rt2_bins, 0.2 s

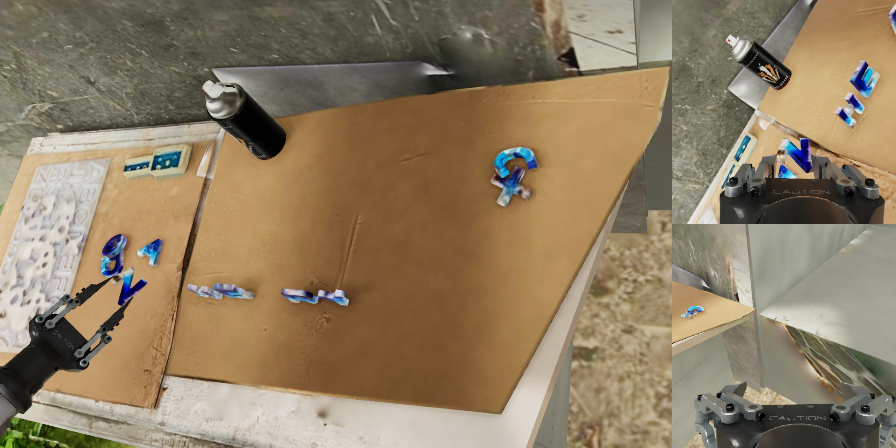R 296 -557 223, 70 41 -58, 51 -86 1, 101. L 314 476 95, 84 -13 -53, -52 -50 -69, 39. Camera 175 -202 704, 33 47 -82, 18 -88 -44

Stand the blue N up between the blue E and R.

0 128 128 128 128 128 128 0 127 116 129 148 131 108 184
